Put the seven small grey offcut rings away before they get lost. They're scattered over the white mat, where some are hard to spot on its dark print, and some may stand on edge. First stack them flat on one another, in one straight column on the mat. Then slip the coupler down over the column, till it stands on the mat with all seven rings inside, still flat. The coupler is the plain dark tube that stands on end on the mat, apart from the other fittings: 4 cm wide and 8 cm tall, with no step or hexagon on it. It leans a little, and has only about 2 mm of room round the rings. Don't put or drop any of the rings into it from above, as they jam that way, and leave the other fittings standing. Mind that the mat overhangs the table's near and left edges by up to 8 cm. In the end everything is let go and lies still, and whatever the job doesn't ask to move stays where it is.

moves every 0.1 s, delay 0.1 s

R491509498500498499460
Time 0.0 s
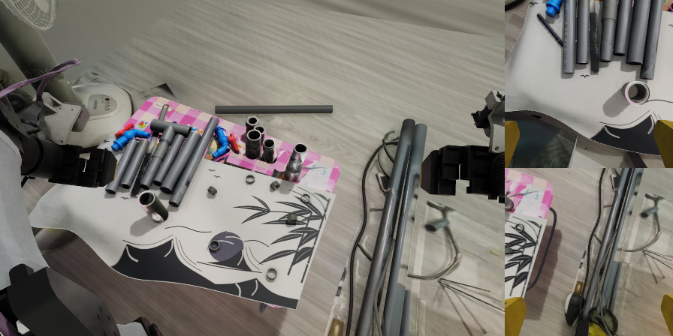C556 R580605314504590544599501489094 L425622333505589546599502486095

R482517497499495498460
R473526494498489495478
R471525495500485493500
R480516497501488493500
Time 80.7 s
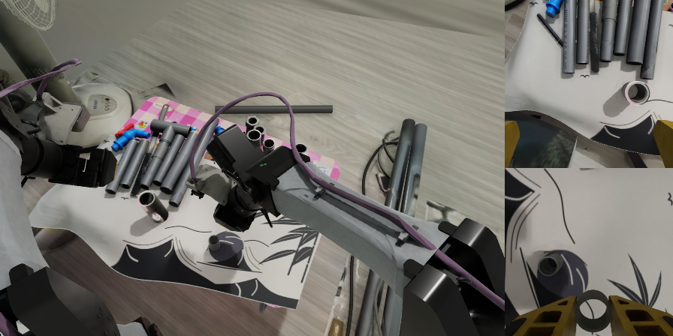C556 R488650322467592521539494592021 L425622333505589546599502486095

R489515488497492500490
R490514491498494501490
R490514491498495502490
R491515491499496502490
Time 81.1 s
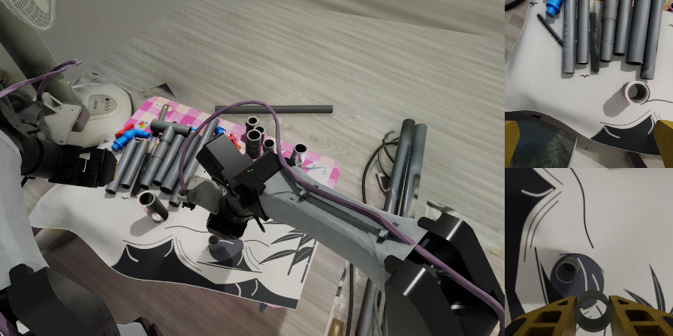C556 R484653319466593516533496594021 L425622333505589546599502486095

R492514492499497501490
R494511493
R494510494
R495510493499498501490
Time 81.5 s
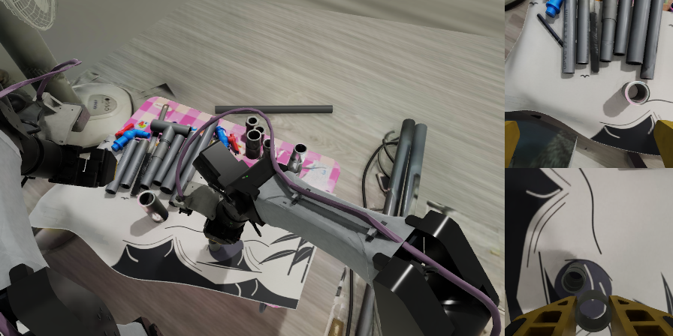C556 R483656318465593514531497595021 L425622333505589546599502486095

R495510493
R496511492
R495511492498499501490
R497509493
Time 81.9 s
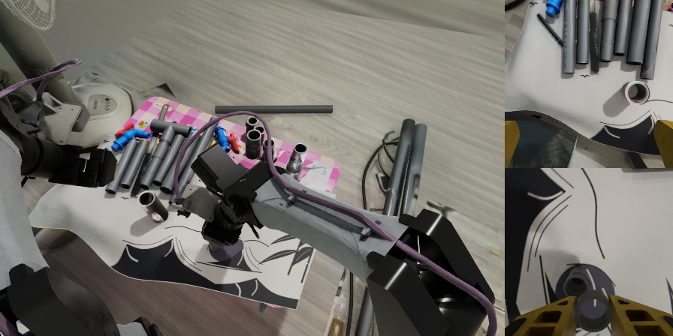C556 R481658318465592514530497595021 L425622333505589546599502486095

R498507494
R499505494
R499505494
R500505494
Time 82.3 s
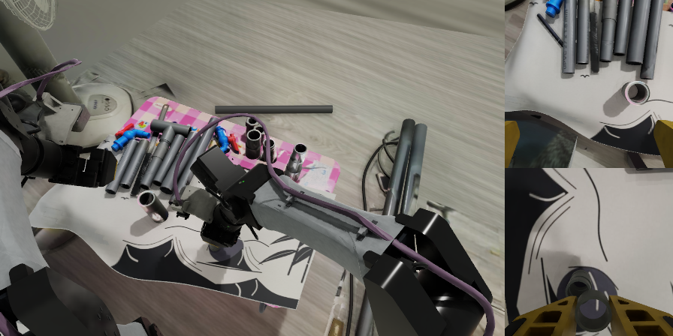C556 R481659317464592513530498595021 L425622333505589546599502486095

R500504494
R499502496
R499502496
R499502496
R499502496
R499502496
R499502496
R500502497
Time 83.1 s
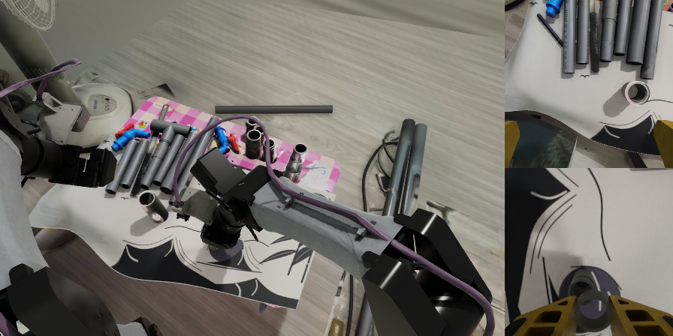C556 R481660317464592513530498595021 L425622333505589546599502486095

R500501497
R501502497
R500501498
R500501498
R500501498
R500501498
R500501498
R500501498
R500501498
R500501498
R500501498
hold
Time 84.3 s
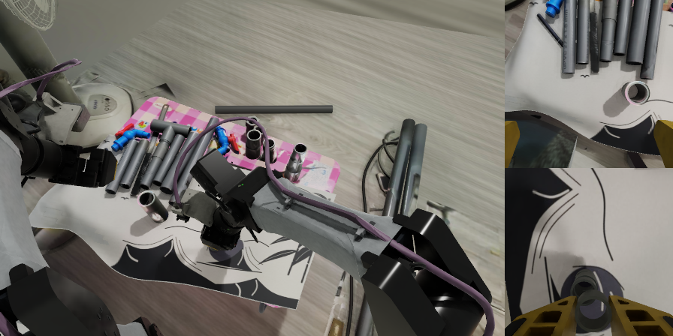C556 R481660316464592512530499596021 L425622333505589546599502486095

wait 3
R499501499
R498504498500499501490
R497506498
R497507498499498501490
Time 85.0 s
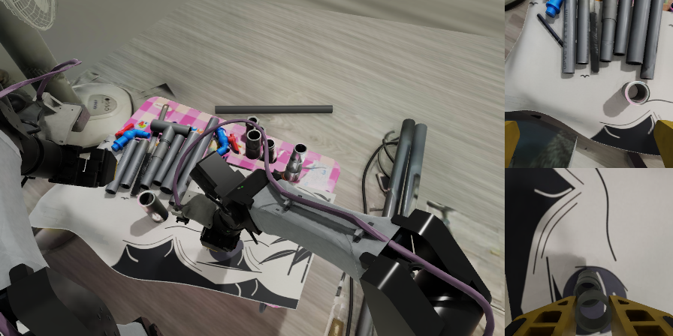C556 R481661315464592512529499596021 L425622333505589546599502486095

R497506499
R497507500
R498508499
R498508500
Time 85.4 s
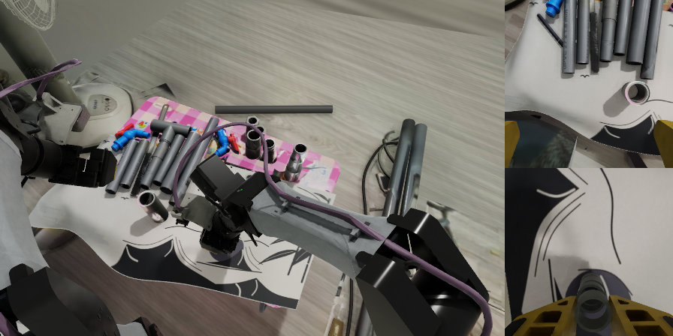C556 R480663315463592511529500596021 L425622333505589546599502486095

R499506500
R499504500
R500502500
R500502500
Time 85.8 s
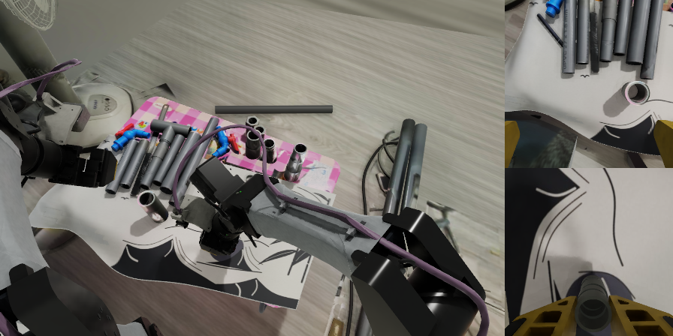C556 R479664315463592511528500596021 L425622333505589546599502486095

R500502500
R500502500
R500502500
R500502500
R500502500
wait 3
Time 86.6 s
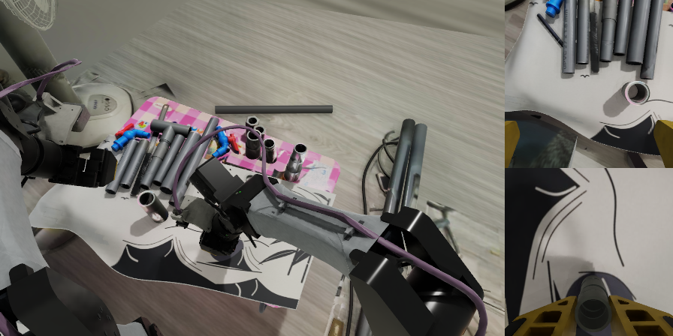C556 R480664315463592511528500596021 L425622333505589546599502486095

hold
R500500500500500500517
R500500500500500500517
R500500501500500500513
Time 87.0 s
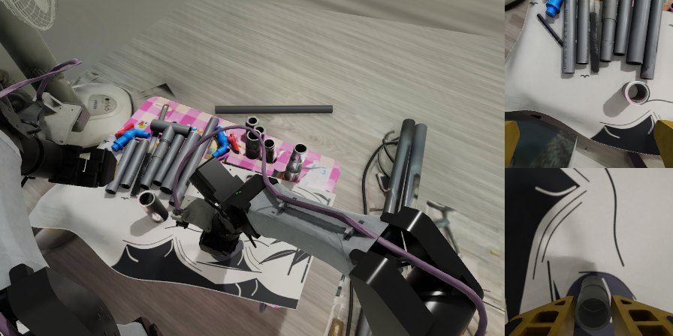C556 R480664315463592511528500596031 L425622333505589546599502486095

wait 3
R500487501502502502500
R500475502503504503500
R507466509506510506500
R513456517510515510500
R522458528513520512500
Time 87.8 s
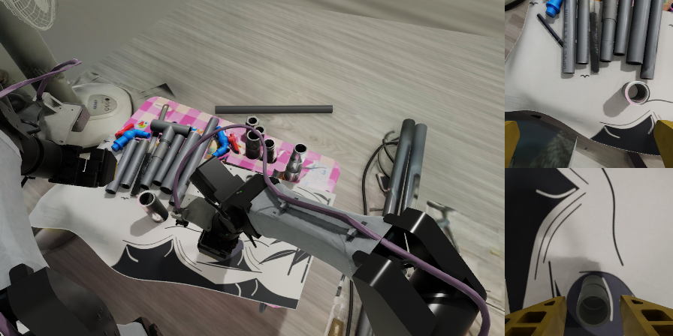C556 R480662315461591512531500595037 L425622333505589546599502486095

R528466537514523513500
R533478545514525513500
R533484546514525513500
R530485546516524514500
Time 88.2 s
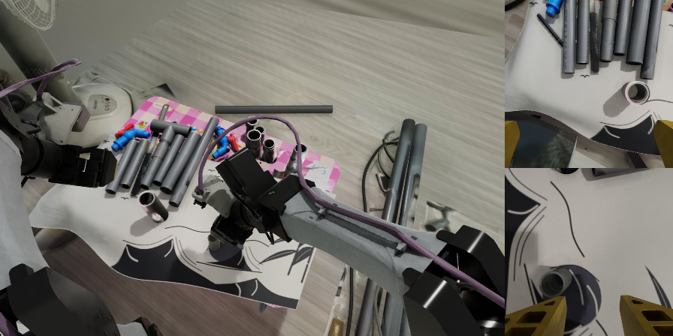C556 R488656322456585527548497588037 L425622333505589546599502486095

R528481548518524515500
R528479549519524516500
R528478551520525516500
R529479551520525516500
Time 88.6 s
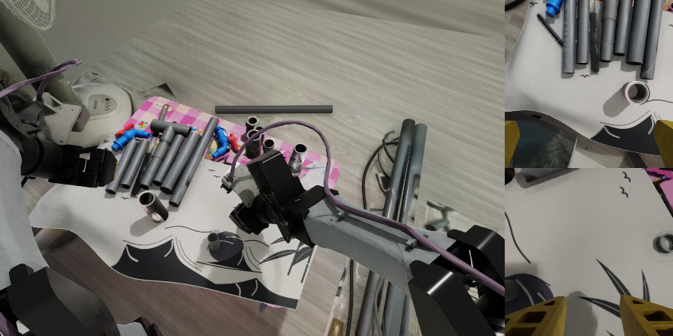C556 R497659333455578544566495575037 L425622333505589546599502486095

R530479550520525516500
R530483549520525516500
R529489545518523515500
R523491535514519512500
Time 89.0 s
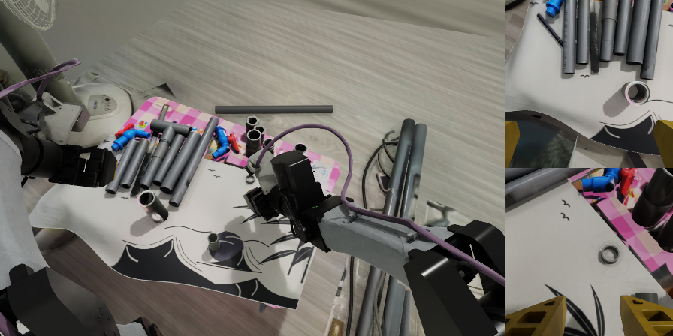C556 R505659344457565563580496560037 L425622333505589546599502486095

R520492530513517510500
R517490526513515509500
R517492523512514508500
R517496518509513507500
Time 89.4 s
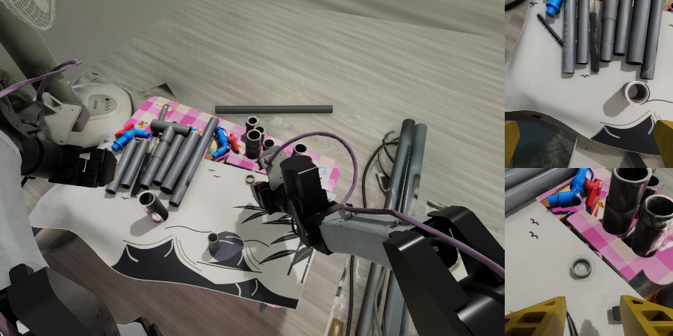C556 R508662350460556572587499549037 L425622333505589546599502486095

R515496515508511506500
R513495513508510505500
R512493511507508504500
R511494510506507503500
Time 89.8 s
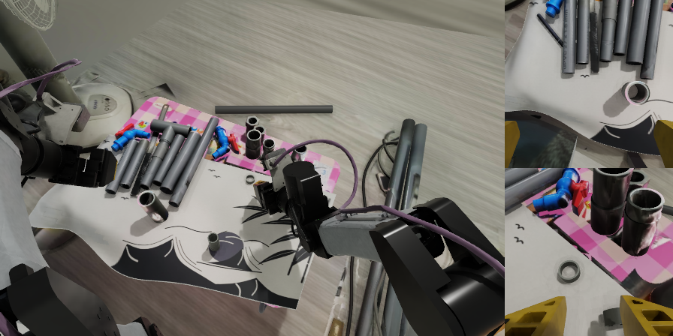C556 R510664352462552576589500545037 L425622333505589546599502486095

R511495509505507502500
R510496508505507502500
R511499506504506501500
R511499506504506501500
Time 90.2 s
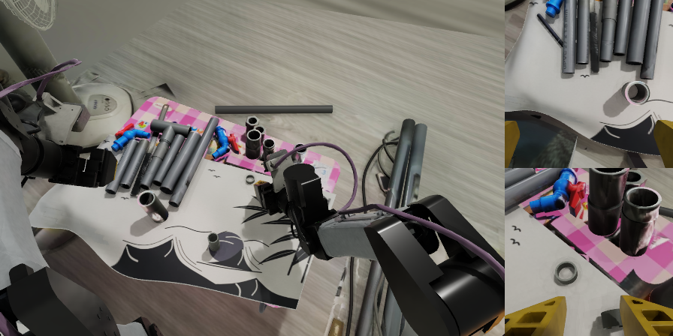C556 R510665352462551577590501544037 L425622333505589546599502486095

R510497507504506501500
R509494507504506501500
R509493507504506501500
R509492507504506501500
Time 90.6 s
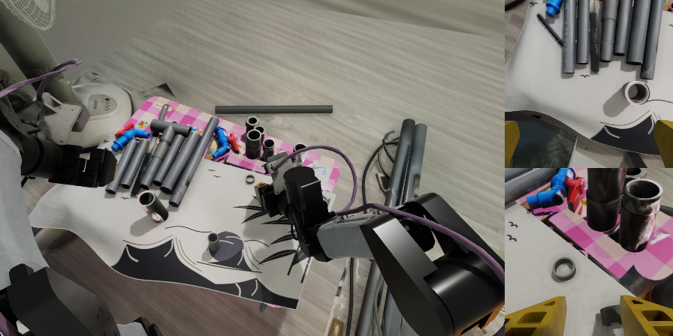C556 R511666352462551578590500543037 L425622333505589546599502486095

R509492507503505501500
R509493506503505501500
R509493506503505501500
R509493506503505501500
R509493506503505501500
R509493506503505501500
R508494506503505501500
R506494505502504501500
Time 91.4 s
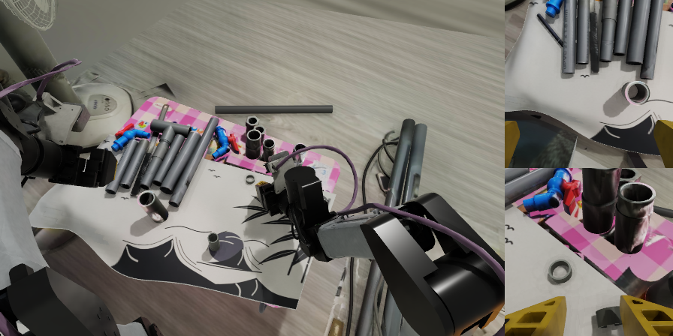C556 R512666353464550579591500542037 L425622333505589546599502486095

R503495503502502501500
R502496502
R502496502
R501497501
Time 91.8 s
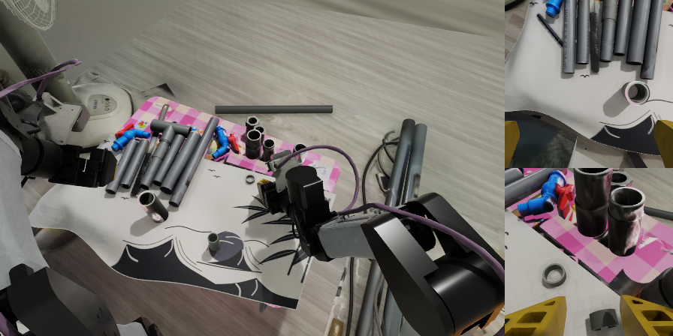C556 R512665354465549580592500540037 L425622333505589546599502486095

R501497501
R501498501
R501498501
R501497501
R501498501
R501498501
R501498500
R501498500
R500498500
R500497501
R500497501
R501503502
R502508502
R502508502
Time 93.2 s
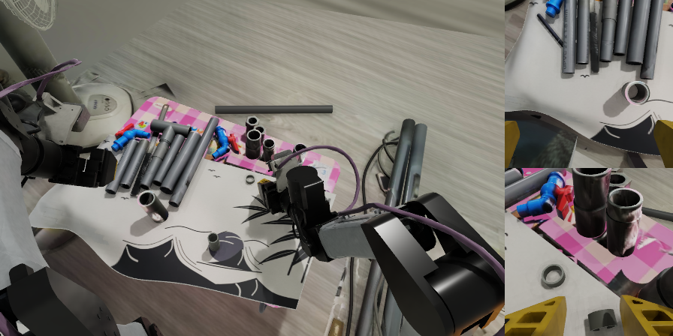C556 R513665354465548581592500540037 L425622333505589546599502486095

R503510501
R502508501500501501500
R501506502
R501507501
